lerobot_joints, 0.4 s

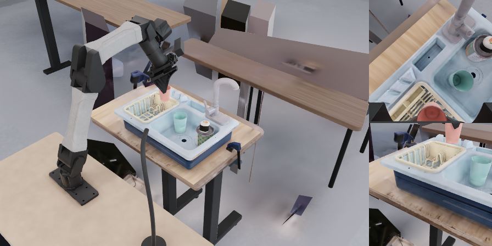R joints 4 115 121 -77 23 45, 418 -10 171, 33 -37 -87, -72 -70 2, 41. Camera -373 -860 881, 58 55 -60, 69 -73 0
{"j1.pos": 3.6, "j2.pos": 114.6, "j3.pos": 120.8, "j4.pos": -77.2, "j5.pos": 22.7, "j6.pos": 45.4, "grip.pos": 55}

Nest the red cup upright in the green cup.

{"j1.pos": -4.7, "j2.pos": 111.0, "j3.pos": 115.2, "j4.pos": -71.3, "j5.pos": 18.9, "j6.pos": 35.8, "grip.pos": 34}
